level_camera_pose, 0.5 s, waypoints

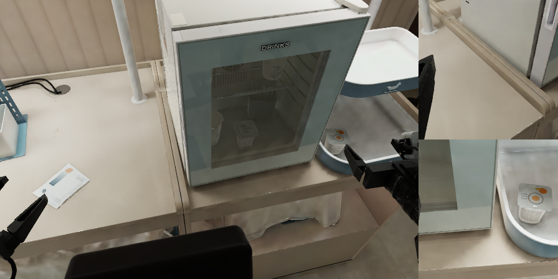R 321 457 393, -14 17 98, 99 -1 15, 91. L -286 398 252, 38 6 92, 92 0 -38, 76. Camera 731, 0 74 67, 100 0 0
R580614348486517598599499515091 L428599313538506592592500462076

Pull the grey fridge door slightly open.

R603630363491521597600500509091 L449592347575504566566499425066
